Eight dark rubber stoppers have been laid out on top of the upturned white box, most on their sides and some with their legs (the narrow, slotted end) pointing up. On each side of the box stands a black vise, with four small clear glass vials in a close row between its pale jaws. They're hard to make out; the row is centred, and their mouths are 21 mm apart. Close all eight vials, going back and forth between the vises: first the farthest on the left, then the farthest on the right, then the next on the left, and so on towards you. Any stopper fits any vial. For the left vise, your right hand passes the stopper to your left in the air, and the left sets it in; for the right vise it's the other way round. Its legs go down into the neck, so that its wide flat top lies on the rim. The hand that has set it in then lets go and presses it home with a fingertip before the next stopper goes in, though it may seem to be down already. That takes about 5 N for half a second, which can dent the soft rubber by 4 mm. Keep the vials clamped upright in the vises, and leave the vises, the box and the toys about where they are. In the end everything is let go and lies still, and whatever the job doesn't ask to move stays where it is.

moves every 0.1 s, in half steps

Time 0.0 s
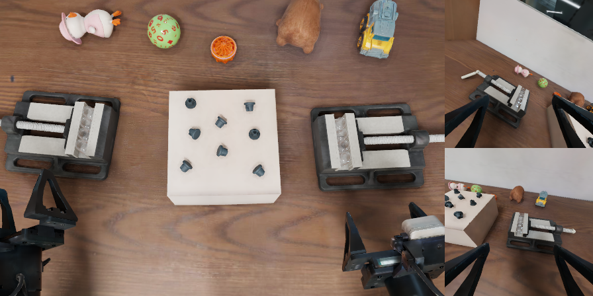C575 R556641266487537592599496515091 L429634276484513598589458520091

R500494500500500500460 L500494500500500500460
R500486500500500500460 L500486500500500500460
R490468504494496500460 L504470502494504506460
R480446509492492500469 L506452504489508512476
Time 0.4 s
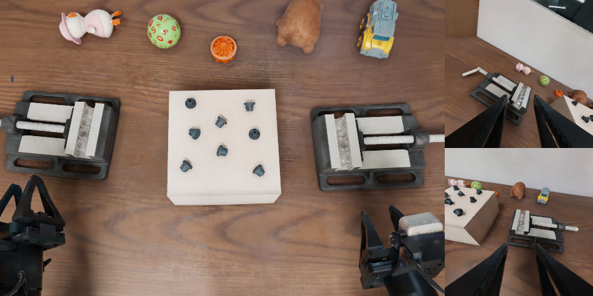C575 R555642266485542589598497517033 L429636276484518597589460522034

R449430522480480497482 L515436513481524529488
R428428533470472495500 L523432521474538541500
R406436546458464488500 L535448530464560554500
R392444551451458484500 L547458534459580560500
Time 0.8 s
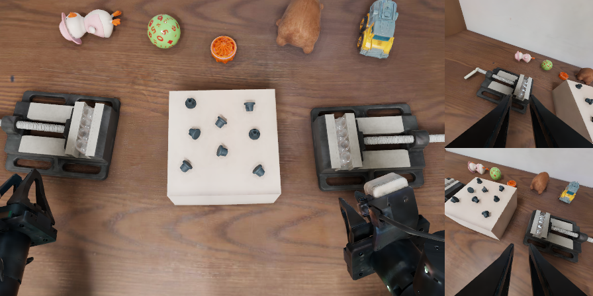C575 R540635271471565570593500538023 L431634278496541591597480513028

R398452550455460482500 L554458540465596557500
R408454548467464483500 L558456543476606551500
R434458533485472487500 L558454545490610538500
R455460526496480494500 L556452547501610526500
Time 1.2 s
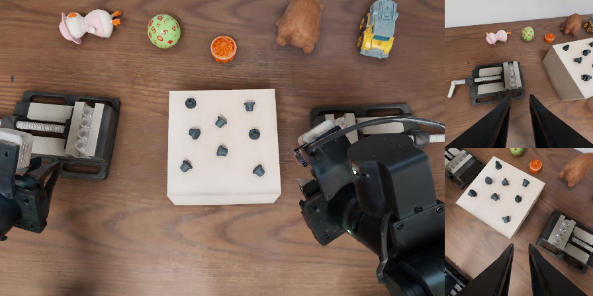C575 R527633277469583546585503553023 L438636282527566570595495468028

R477468515502488498500 L550452546513602513500
R487472511506492500500 L546452546524594503500
R490476506506494500500 L536452538530574497500
R490476506506494502500 L529454533532556495500
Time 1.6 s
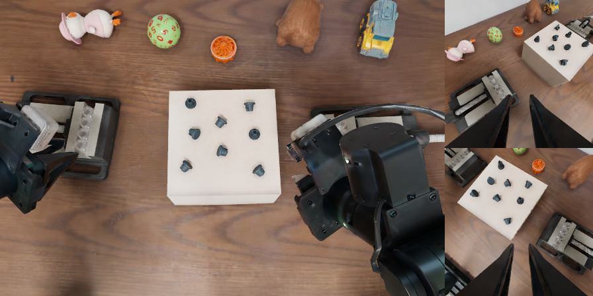C575 R526633278469584544584502555023 L444635286554567551573494431028

R490474506506496502500 L519456525528536495500
R490474508506496502500 L509458520522522497500
R492480506506496502500 L503462516516512497500
R496492502 L499466516514506499500
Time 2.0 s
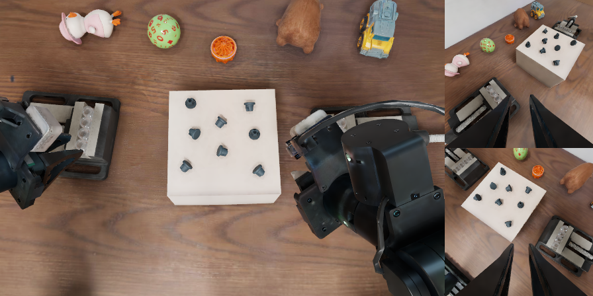C575 R525630278468583546583501556023 L446634286560563549564498423028

R496496500 L497468516512504499500
R496496500 L497470516510502498500
R498496500 L497476512508502498500
L500486506
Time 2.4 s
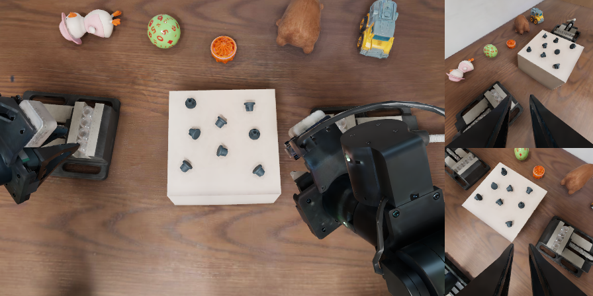C575 R525630278468583546582501557023 L446630288561561551563501422028

L500494504
hold
hold
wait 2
R492502506498492496500
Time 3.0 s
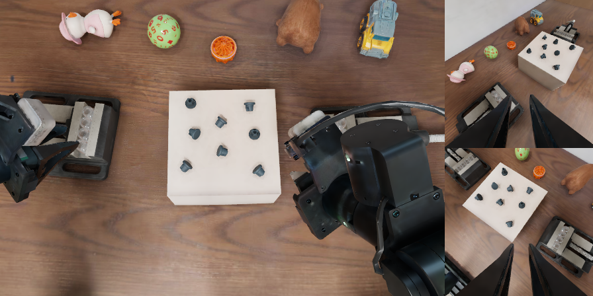C575 R525630278467583546582501557023 L446630289561560551563501422028

R482506509496484492500
R457522522491460484500
R439540527485440473500
R416552536481416469500
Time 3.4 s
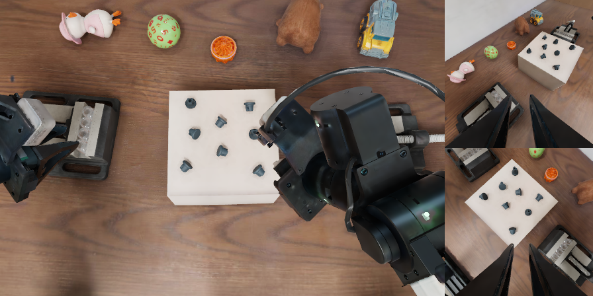C575 R517632283467588534569498572023 L446630289561560551563501422028

R404554542481400471500
R412552538487406479500
R425550529491416488500
R451540512494442494500
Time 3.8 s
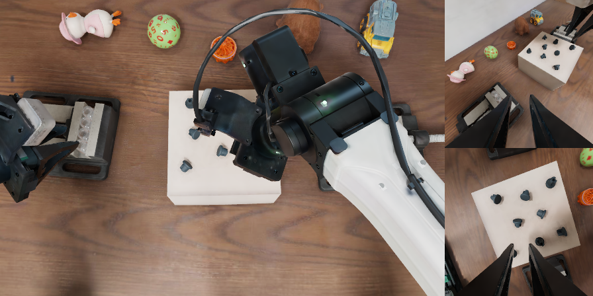C575 R504640290468594510531500595023 L446630289561560551563501422028

R468534505498464498500
R484526495498480500500
R490520494496490500500
R494518496496494500500
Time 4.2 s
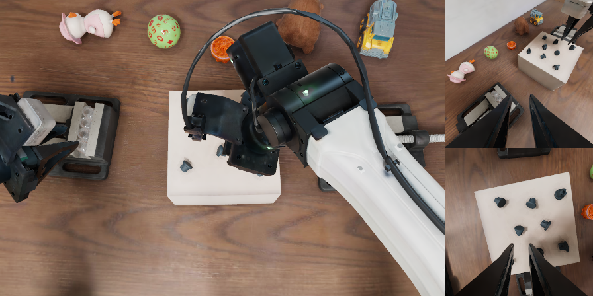C575 R501642290467594507521500598023 L446630289561560551563501422028

R496518496496496498500
R496518496
R496520498
R498516498
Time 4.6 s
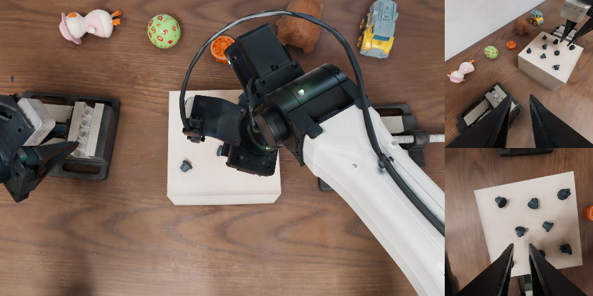C575 R501643290467594506520500598023 L446630289561560551563501422028

R498510498
R500504498
R500504498
R500504498
R500504498
R502504498
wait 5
R500506498
R500510498498502500500
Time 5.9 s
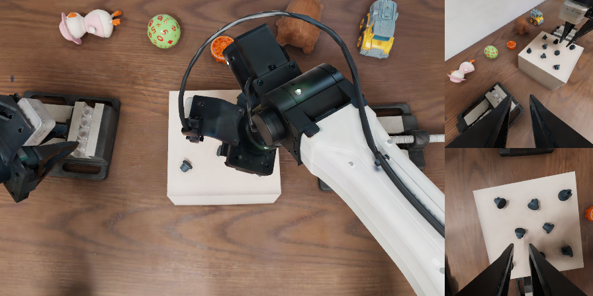C575 R500644290467594506519500598023 L446630289561560551563502422028

R498520498498504500500
R496532496496506500500
R496538492494506500500
R496538492494506498500
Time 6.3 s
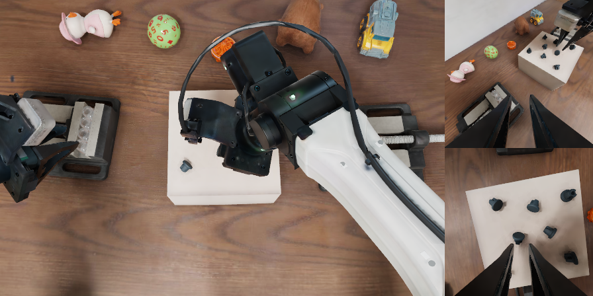C575 R499648291466594507520500598023 L446630289561560551563502422028

R498528492494506498500
R498522494496506498500
R502514494496504498500
R504510494
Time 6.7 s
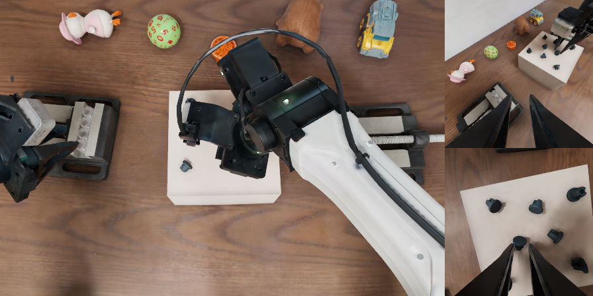C575 R498650290466594506521501598023 L446630289561560551563502422028

R504508494
R504506494
R504506494
R504506494
R502506496
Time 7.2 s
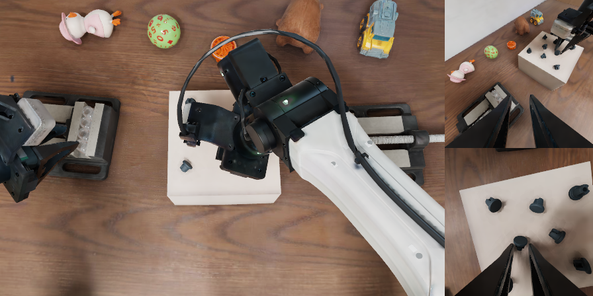C575 R499651290467594506522501598023 L446630289561560551563502422028

R502504498
hold
hold
hold
R502500498500500500495
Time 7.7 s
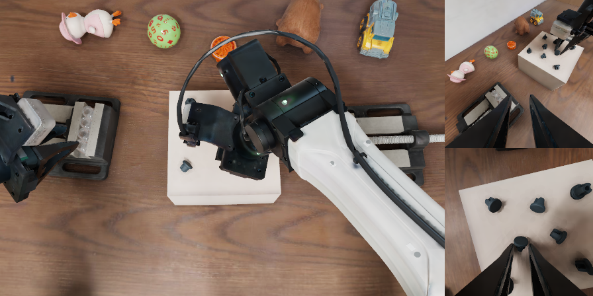C575 R499651290467594506522502598022 L446630289561560551563502422028

R502500500500500500495
R502498500500500500494
R502498500502500500494
R500498502502500500494
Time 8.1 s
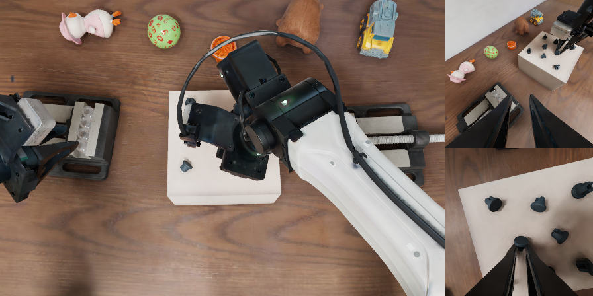C575 R499651290467594505522502598013 L446630289561560551563502422028

R500498500500500500495
R500498500500500500495
R500498500502500500495
R500498502502500500495
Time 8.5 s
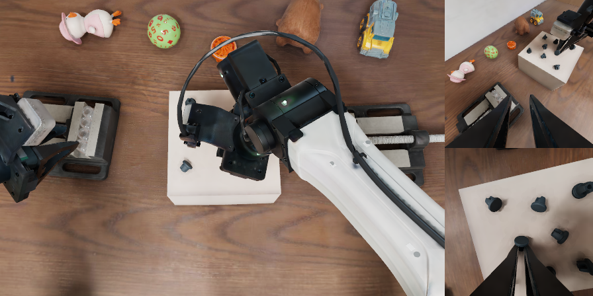C575 R499651290467594505522502598010 L446630289561560551563502422028

R502498500500500500495
R502498500500500500507
hold
hold
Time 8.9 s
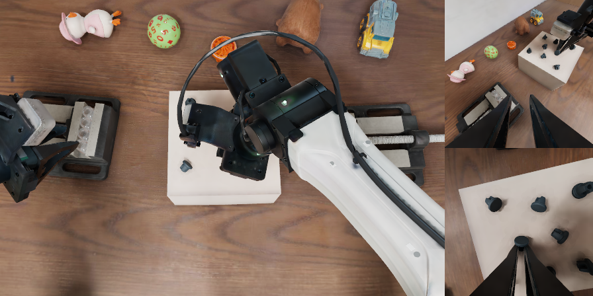C575 R499651290467594505522502598010 L446630289561560551563502422028

hold
R500490500 L508500500502502500500
R500482502 L516500501502504500500
R500462504 L546500502506514498500
R498442506 L572500503510522498500
R491432520507492514500 L610502499512532495500
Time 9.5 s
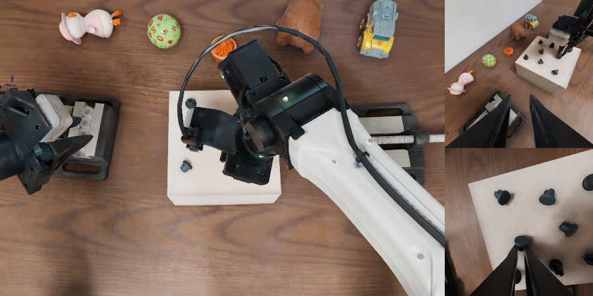C575 R500649287470595501522506597010 L454628291565557550555509417028

R485430531511482527500 L632508494510538492500
R483434533510462548500 L645518486507540488500
R482436535511448567500 L643524486503542486500
R478438535520440581500 L625536483495536488500
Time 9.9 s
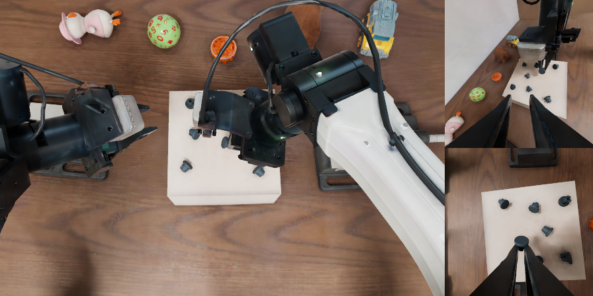C575 R501643291452588498507507600010 L477626294578549539533520408028

R471444531528436587500 L611538485493530488500
R469452521529444577500 L581534488492518492500
R473462513527456565500 L559536489490512494500
R478470507520470547500 L532532489488504497500
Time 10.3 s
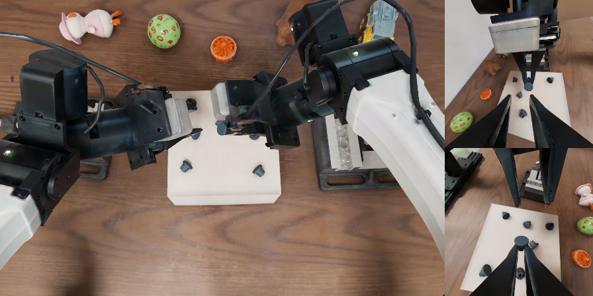C575 R499637295427568492483493598010 L491628294584545530523521405028

R484480501511482531500 L517530489488500499500
R490490502505490518500 L507524488490500500500
R494496504501494512500 L502524490492498500500
R498498506500496510500 L500524490492500502500
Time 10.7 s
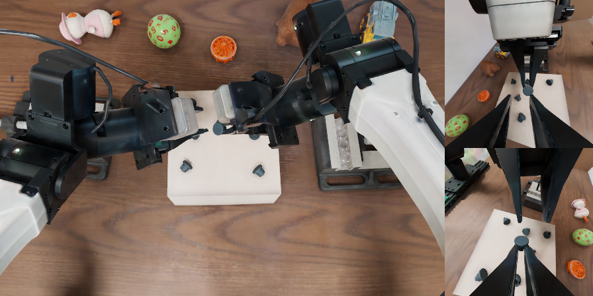C575 R497635294423563490478489597010 L492629294585544529523519405028

R498500506500498508500 L501524488492500502500
R500498506500500506500 L501524488492500502500
R498494504 L499522486492500502500
R500496504 L498518490494500502500
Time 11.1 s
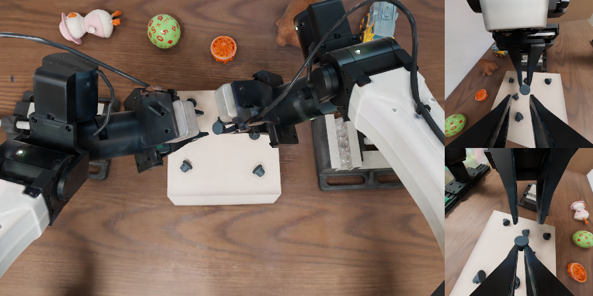C575 R497635294421560489478489597010 L493630293585545528522517404028

L498512494
L500506498
L500504498
hold
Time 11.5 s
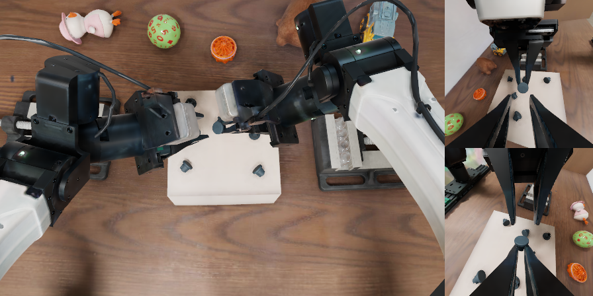C575 R497635295421560489478489597010 L493632293585546527522516404028

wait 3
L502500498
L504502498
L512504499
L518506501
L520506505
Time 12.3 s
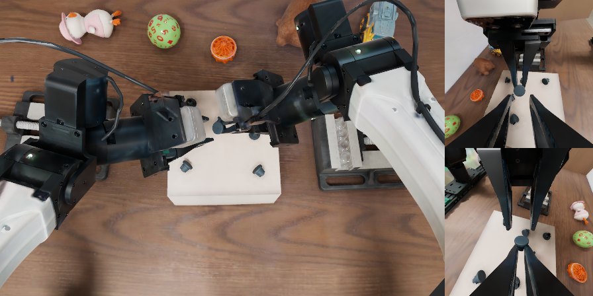C575 R497635295421560489478489597010 L495633292585546527521516404028

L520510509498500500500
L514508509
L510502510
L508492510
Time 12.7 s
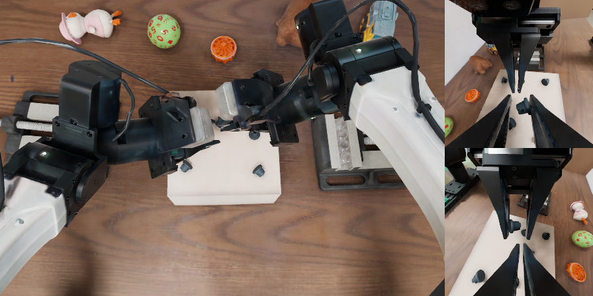C575 R497635295421560489478489597007 L497635292584547525521513403028

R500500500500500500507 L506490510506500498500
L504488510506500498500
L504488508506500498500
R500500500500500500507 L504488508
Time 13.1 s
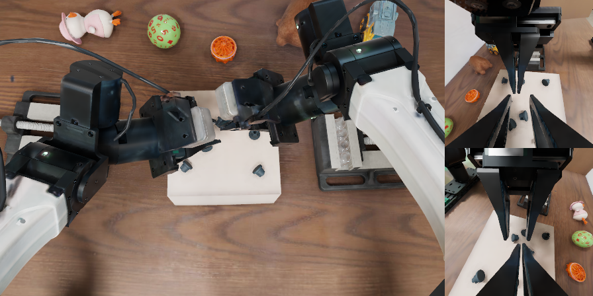C575 R497635295421560489478489597004 L497635292584547525521514403028

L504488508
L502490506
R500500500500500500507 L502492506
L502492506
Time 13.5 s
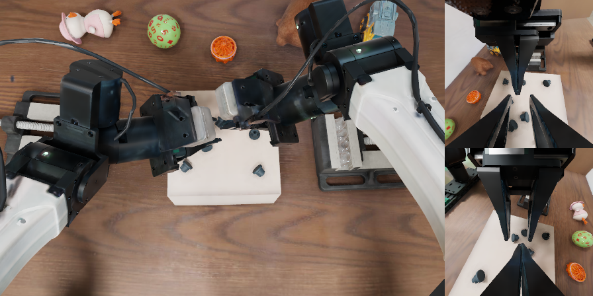C575 R497635295421560489478489597001 L497635292585547526521515403028

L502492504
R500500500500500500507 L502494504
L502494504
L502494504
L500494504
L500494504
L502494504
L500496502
